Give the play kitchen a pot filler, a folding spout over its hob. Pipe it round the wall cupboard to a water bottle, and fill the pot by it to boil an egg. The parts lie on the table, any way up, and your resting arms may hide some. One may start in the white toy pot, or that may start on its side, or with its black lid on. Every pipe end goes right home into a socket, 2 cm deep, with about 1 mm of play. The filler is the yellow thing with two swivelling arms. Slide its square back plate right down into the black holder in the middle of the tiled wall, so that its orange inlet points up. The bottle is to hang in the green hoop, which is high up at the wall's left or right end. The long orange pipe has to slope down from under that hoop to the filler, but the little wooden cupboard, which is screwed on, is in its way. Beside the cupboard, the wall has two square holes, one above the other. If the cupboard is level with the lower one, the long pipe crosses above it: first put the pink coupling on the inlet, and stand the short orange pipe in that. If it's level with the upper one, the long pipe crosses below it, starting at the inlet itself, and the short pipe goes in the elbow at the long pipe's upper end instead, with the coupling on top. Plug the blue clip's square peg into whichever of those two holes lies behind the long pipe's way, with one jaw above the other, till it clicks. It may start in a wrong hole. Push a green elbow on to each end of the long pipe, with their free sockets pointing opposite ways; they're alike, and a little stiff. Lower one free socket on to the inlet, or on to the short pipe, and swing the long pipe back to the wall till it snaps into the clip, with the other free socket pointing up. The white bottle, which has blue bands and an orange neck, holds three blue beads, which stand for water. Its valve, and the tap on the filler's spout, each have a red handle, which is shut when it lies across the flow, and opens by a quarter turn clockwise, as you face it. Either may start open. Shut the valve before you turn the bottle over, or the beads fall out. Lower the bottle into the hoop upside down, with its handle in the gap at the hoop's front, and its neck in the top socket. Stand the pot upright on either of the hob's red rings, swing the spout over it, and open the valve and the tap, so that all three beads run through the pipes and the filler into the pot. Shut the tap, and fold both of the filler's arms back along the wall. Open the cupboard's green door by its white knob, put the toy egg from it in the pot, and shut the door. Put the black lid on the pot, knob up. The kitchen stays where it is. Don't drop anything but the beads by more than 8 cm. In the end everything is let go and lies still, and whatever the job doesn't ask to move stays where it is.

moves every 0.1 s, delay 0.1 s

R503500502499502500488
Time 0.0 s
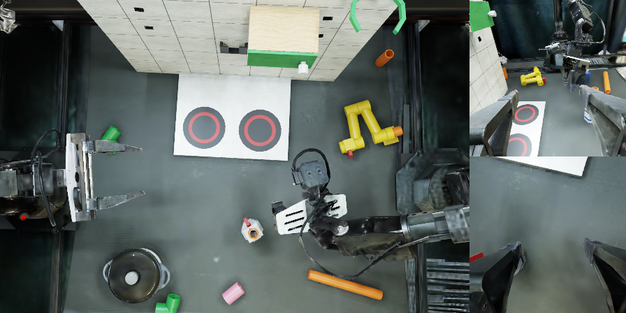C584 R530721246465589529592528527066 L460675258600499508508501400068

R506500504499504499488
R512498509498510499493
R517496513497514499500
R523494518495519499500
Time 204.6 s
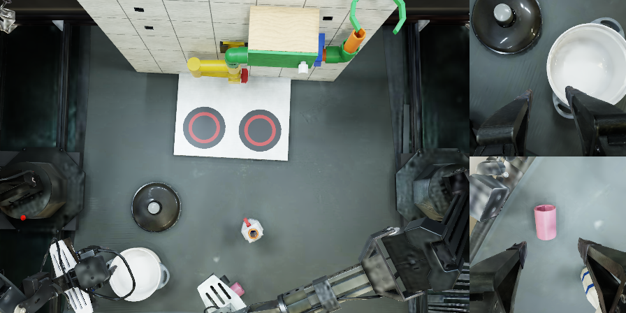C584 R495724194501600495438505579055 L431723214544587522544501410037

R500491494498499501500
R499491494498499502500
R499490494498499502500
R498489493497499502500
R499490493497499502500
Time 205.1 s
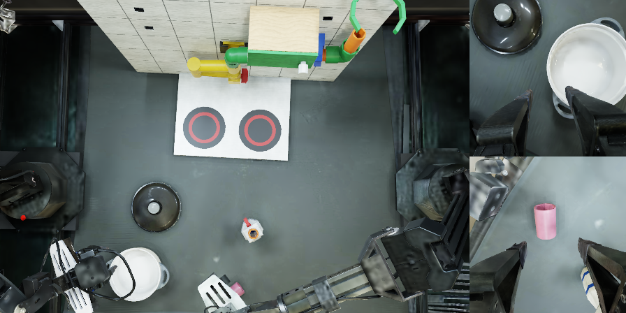C584 R495724194501600495438504578055 L431723214544587522544501410037

R499489493497499502500
R499489493497499502500
R500489492497499502500
R499489493497499502500
R499489493497499502500
R500489493497499502500
R499490493497499502500
R500489493497499502500
R500489493497499502500
R500489493497499502500
R500490493497499501500
R500490493497499501500
R500489493497499502500
R499489492497499502500
R499489493497499502500
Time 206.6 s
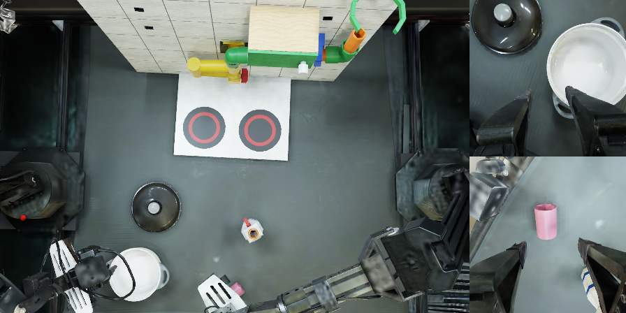C584 R495724194501600495438504578055 L431723213544587522543501410037

R500489493497499502500
R499489494497499502500
R499491492497498502500 L501501500
R500493491498498501500 L503503500
R500499490498497501500 L506507502
R500504489498497501500 L510510504
R499508489498497502500 L512514506
R499510490498497501500 L511515507
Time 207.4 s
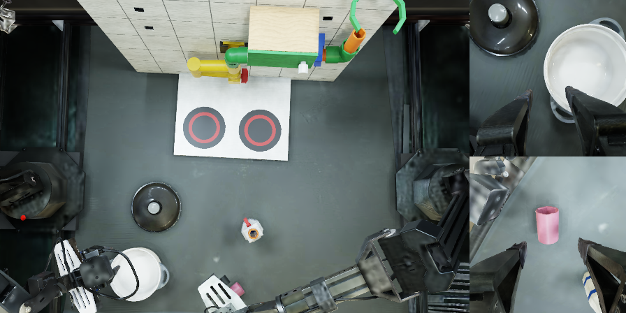C584 R495728193501600496437504578055 L433726214544587521543500410037

R500508492498498501500 L509512505
R500506493 L507510505
R500503493498498501500 L506509505
R500503494 L505509505
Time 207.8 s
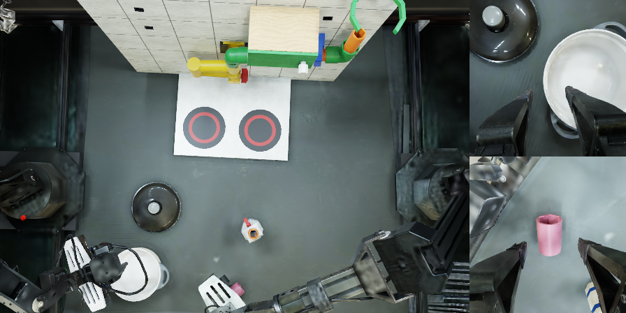C584 R494734193502600496436504577055 L436731214544587521543500410037

R500502494 L505507505
R500501493498499501500 L504507505
R500501493498499501500 L504507505
R500499493497499502500 L504506504
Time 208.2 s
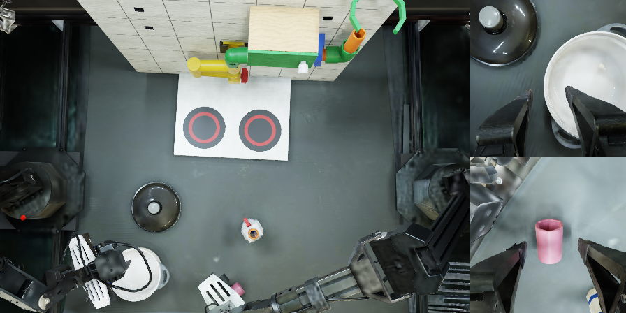C584 R494737192502600496436504577055 L437733215545587521543500410037

R500498494497499502500 L503504504
R500495493497499502500 L502503504
R500493493 L502503505
R499491494 L502502503
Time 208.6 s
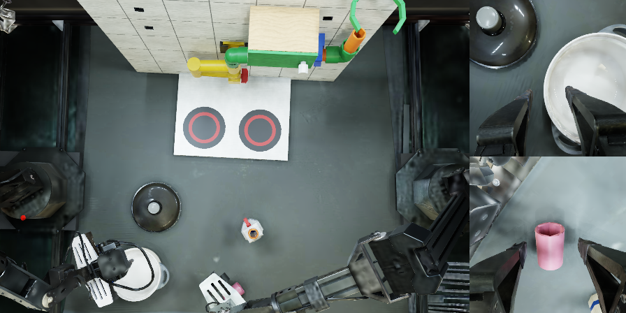C584 R494738193502600496436504577055 L438734215545587521543500410037

R500491493498499501460 L501501504501500500464
R500491494498499501460 L500501503501500500464
R500491493498499501460 L501501503501499500477
R499491492497499501472 L501500503
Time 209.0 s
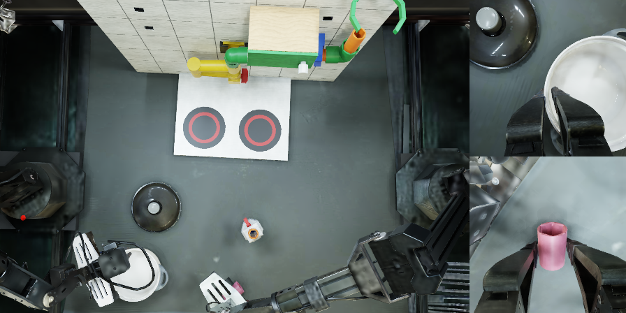C584 R495738193502600496436504577029 L438734215545587522543500410005

R499490493497499501472 L500500503
R498490493497499502472 L500501503
R498490493497499502490 L500501503
R498490493497499502490 L500501503
R499491494 L500501503
R499491494 L500501503
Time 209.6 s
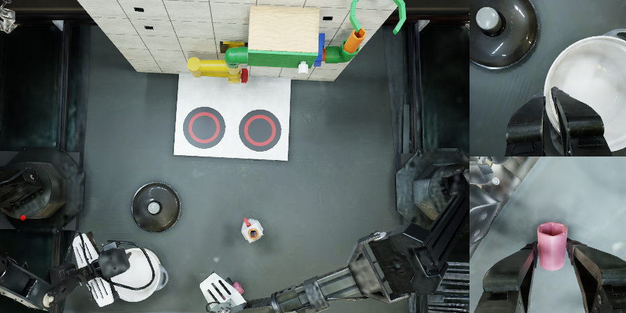C584 R495738193502600496436504577029 L438734215545587522543500410005

R499490493498499502490 L500501503
R499490493498499502490 L500500503
R499491493 L500501504
R500491492497499501490 L500501504
R500490493497499501490 L500501503
R499490493497499501490 L500501503
R499490493497499502490 L500501503
R498490493497499502490 L500500503
R499491493497499501490 L500501503
R499490494 L500501503
R499490493497499501490 L500501503
R498490494498499502490 L500501503
R498490493497499502490 L500501503
R498490493497499502490 L501500503
R498490493497499502490 L500500503
R499491493497499501490 L500501503
R499490493497499502490 L500500503
R498490494498499502490 L500501503
R499491494 L500501503
R499491493 L500501503
R499490494497500501490 L500501502
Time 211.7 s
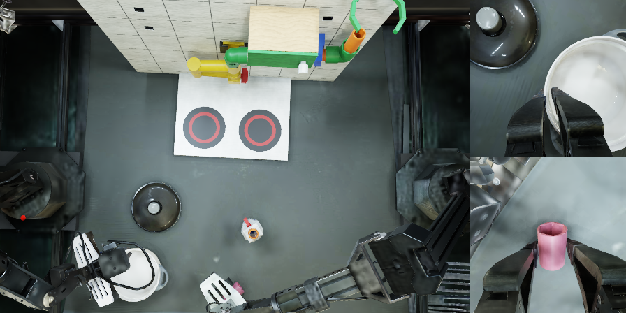C584 R495738192502600497436504577029 L438734215545587522543500410005

R499487494497499501490 L500497503
R499482494497499501490 L500492503
R501472495 L500483503
R500462496498499502490 L501474502
R502447502501498501490 L505468505499498500497
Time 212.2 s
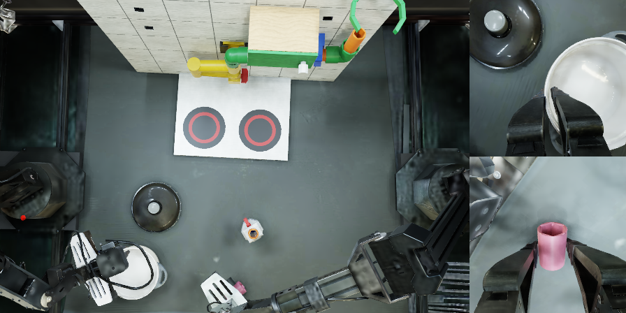C584 R497737193505600498436505577029 L437730217544587523543502410003

R505436507503496501490 L507465510498496500498
R509436512504495500490 L511471517498493499498
R511440514505495499490 L514478521498491498498
R512445515506495499490 L514483523498491499498
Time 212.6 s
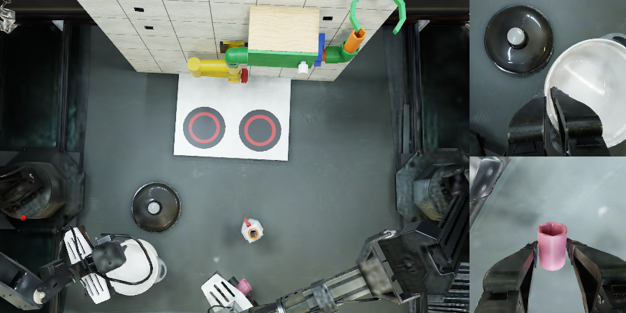C584 R500723199510599507433501574029 L439722223542587526549503413003

R512447517506494499490 L515486526498491499498
R513448518507494498490 L516488528498490499498
R514449519507494498490 L517490530498489498498
R509459511503496500490 L513492519498493498498
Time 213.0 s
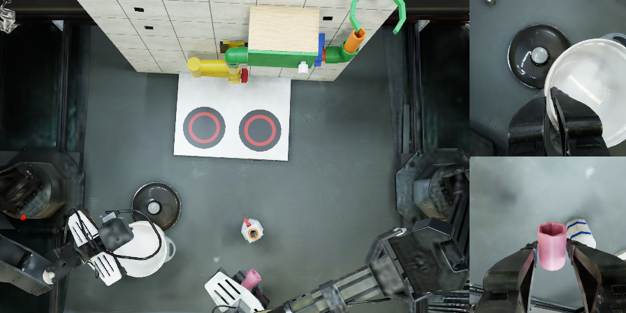C584 R505711207516597520429497570029 L443719234538587531559503419003

R510460513503496500490 L513493520498493498498
R512459517505495499490 L514494524499492499498
R514454523507494498490 L516494532499490499498
R510463515504496500490 L513494521499493498498
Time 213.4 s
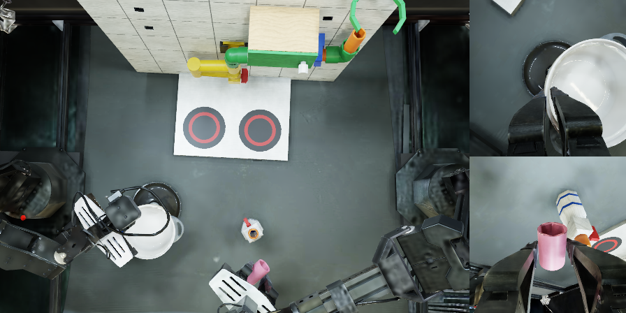C584 R509701214520593531424494565029 L447718244534587535568503426003

R510465517505496499490 L514494520499493498498
R512463522506495498490 L516494523499493498498
R516459527508495497490 L519495531499490498498
R511467519504496499490 L515495522499493498498
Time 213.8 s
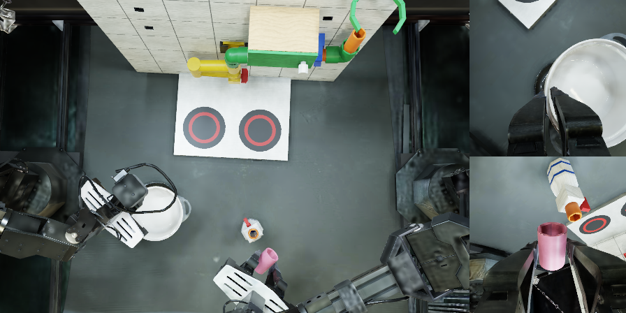C584 R512694220522589541421492561029 L450718252531588537573502432003

R512471521505496498490 L515495521499493498498
R514469527507496497490 L517496524500492498498
R517466533509496496490 L519496531499490498498
R513473524505497498490 L516495522499494498498
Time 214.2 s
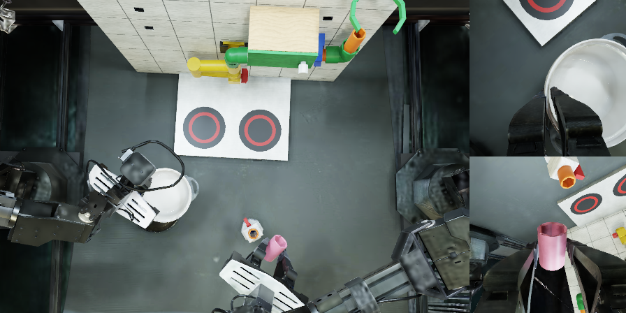C584 R516686228524582552417490555029 L454719262527588540581502441003

R513474525506497497490 L516496523500494498498
R515472529507496496490 L517497525500493498498
R517469535509495495490 L520496533500490497498
R513476525506497497490 L515496524500493497498
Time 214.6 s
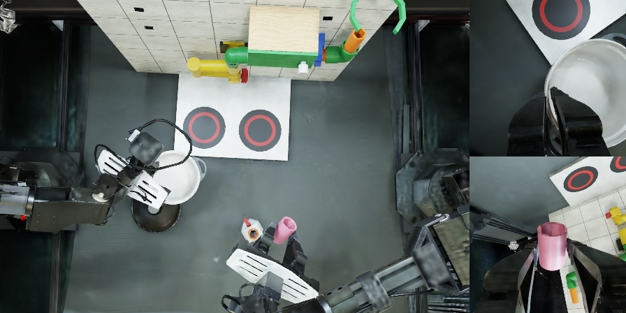C584 R519680236526575561414490549029 L457719269524588542585502448003

R513477526506497498490 L515496524500493498498
R515476529508496496490 L518496527500493498498
R517472536510495495490 L520497534500490498498
R512478526506497497490 L516495525500493497498
